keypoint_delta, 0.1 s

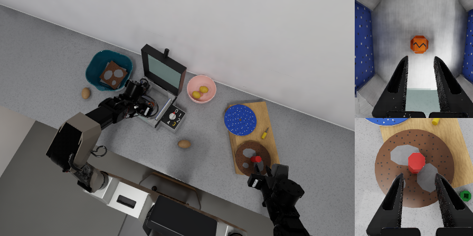R 322 706 -20, 13 71 69, 98 -1 -18, 39. L -142 782 262, 27 88 40, 83 0 -56, 32. Camera 907, 0 97 24, 100 0 0

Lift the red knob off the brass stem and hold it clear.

R499501498495498501504498501 L500500500496500502504500497
